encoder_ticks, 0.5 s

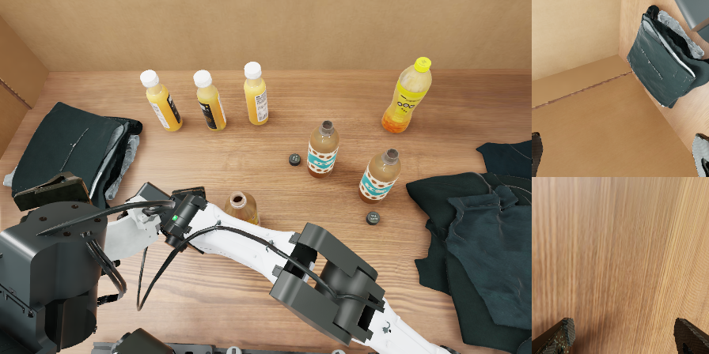R joints 64 139 111 -36 21 -44, 313 221 51, 51 19 -84, 83 15 53, 64. L joints -27 44 69 -69 -47 66, 198 288 356, 77 43 -47, -50 -6 -86, 91. Camera 49 8 752, 44 7 -89, 4 -100 -6
2773,3625,3310,1633,2290,1549,64,1736,2551,2837,1258,1516,2802,91

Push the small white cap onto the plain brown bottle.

2818,3455,3106,1548,2237,1130,63,1736,2551,2837,1258,1516,2802,91
